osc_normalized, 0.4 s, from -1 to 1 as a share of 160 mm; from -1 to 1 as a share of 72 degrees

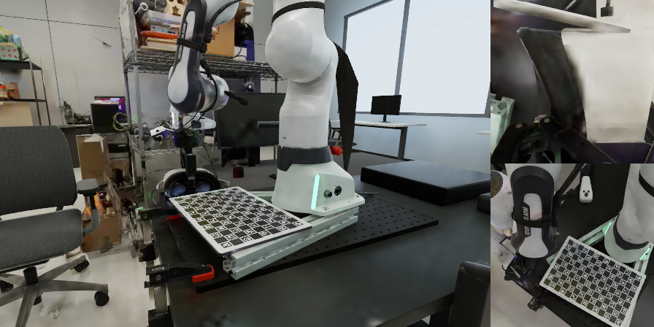R 222 -280 39, 0 0 -100, -1 -100 0, 83. Camera 349 528 273, -36 -91 -21, -93 36 0

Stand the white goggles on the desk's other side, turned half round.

[0.010, 0.007, 0.206, 0.000, 0.000, 0.000, -0.13]
